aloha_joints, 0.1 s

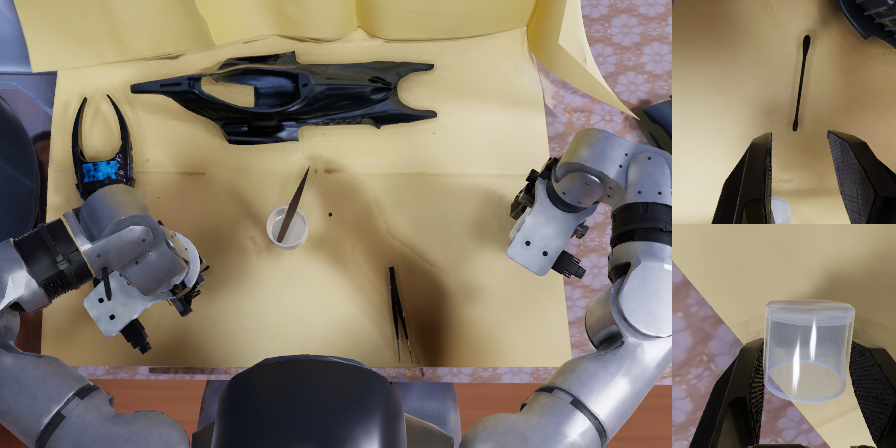R joints -60 -53 56 54 -21 -68 69, 248 -235 19, -19 12 -97, 51 86 0, 42. L joints -76 70 -74 -23 66 -78 -31, 182 163 56, -1 0 -100, 79 61 0, 29. Camera 101 -8 970, 15 0 -99, 1 -100 0
[-1.331, 1.228, -1.295, -0.399, 1.144, -1.354, -0.534, 0.36, -1.043, -0.928, 0.976, 0.948, -0.361, -1.186, 1.209, 0.51]

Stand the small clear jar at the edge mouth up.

[-1.331, 1.228, -1.295, -0.399, 1.144, -1.354, -0.534, 0.36, -1.033, -1.007, 0.964, 0.755, -0.226, -1.087, 1.332, 0.00]
